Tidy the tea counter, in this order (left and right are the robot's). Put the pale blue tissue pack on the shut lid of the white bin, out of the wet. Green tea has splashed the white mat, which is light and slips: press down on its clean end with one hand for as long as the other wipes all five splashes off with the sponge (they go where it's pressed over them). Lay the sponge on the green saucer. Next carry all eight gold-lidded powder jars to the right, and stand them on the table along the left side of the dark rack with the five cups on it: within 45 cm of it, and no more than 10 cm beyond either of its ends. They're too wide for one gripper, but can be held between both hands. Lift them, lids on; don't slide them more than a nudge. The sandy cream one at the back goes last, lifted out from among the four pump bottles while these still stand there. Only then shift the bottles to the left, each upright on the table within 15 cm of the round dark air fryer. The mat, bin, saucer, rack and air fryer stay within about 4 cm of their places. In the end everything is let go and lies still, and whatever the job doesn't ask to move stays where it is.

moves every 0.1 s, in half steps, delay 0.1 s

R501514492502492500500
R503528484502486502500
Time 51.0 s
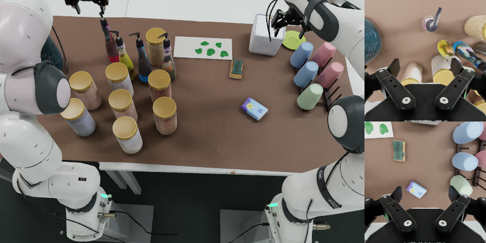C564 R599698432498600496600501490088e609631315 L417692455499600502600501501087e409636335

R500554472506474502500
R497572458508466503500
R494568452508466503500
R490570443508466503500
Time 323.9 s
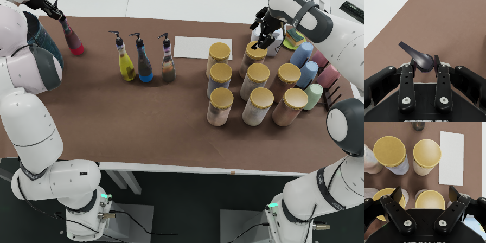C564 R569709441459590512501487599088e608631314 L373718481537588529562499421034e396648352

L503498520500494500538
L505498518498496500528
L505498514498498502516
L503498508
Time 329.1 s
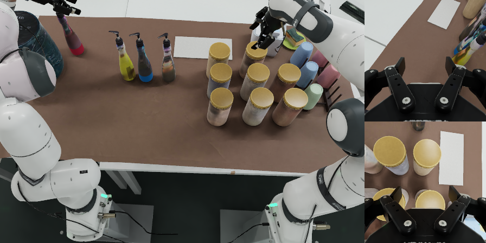C564 R569709441459590512501487599088e608631314 L401698470570566525538494408072e396641342

L548496440517510481500
L544492441517508481500
L546490438517508481500
L551492432517508481500
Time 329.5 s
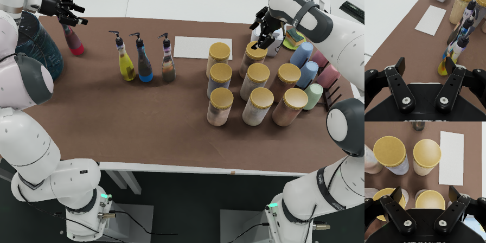C564 R569709441459590512501487599088e608631314 L409699460577560522532494405072e398637334

L538492447515504485500
L536488447515502485500
L533486453515502487500
L531486458515502487500
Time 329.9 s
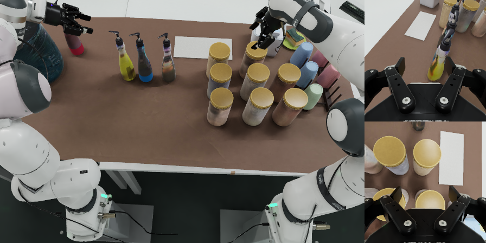C564 R569709441459590512501487599088e608631314 L416700449581555520527494404072e400634327

L529484464515500487500
L524484472515500489500
L517484485513498491500
L511484491513498491500
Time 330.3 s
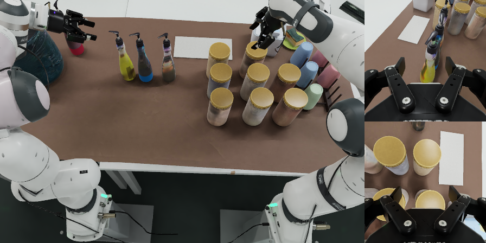C564 R569709441459590512501487599088e608631314 L421701442583552518524495403072e401632321

L510482497513496491500
L508484499513496491500
L508484501513496491500
L508482501514496493500
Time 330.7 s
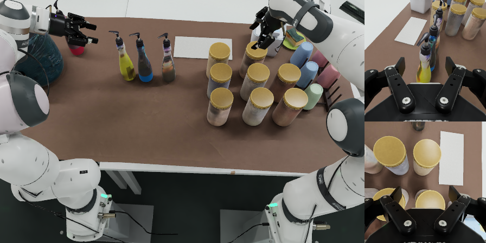C564 R569709441459590512501487599088e608631314 L423701439584551518523495403072e402631318

L508482501512496493500
L506482506512496493500
L503482510512496493500
L499482516512494493500
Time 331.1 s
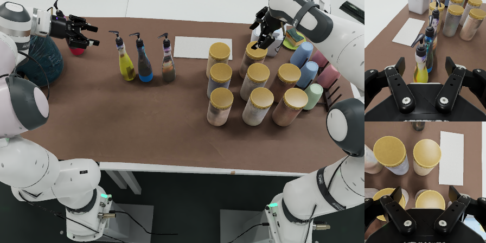C564 R569709441459590512501487599088e608631314 L424701436585550517523495403072e402631316

L497482518512494493500
L497482520512494493500
L497482520514494493500
L495488516512496495500
